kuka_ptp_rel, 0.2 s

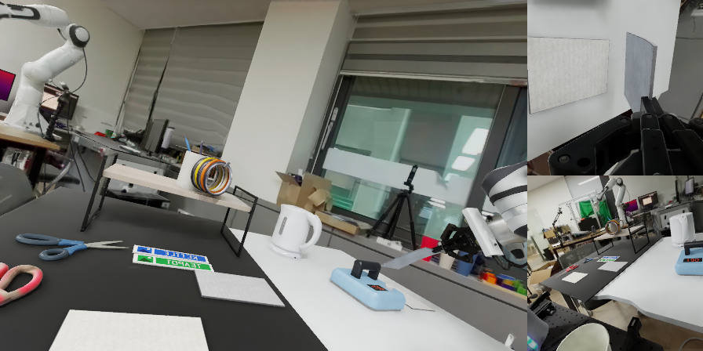R joints -101 52 55 -105 20 163 3, 521 -552 201, 77 1 -64, 64 0 77, 3. Camera 50 397 264, 88 -47 0, -44 -84 30

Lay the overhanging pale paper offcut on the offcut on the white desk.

PTP_REL {A1 1.77, A2 1.49, A3 -1.89, A4 0.67, A5 -0.08, A6 1.72, A7 -0.04}
GRIP(0.4)
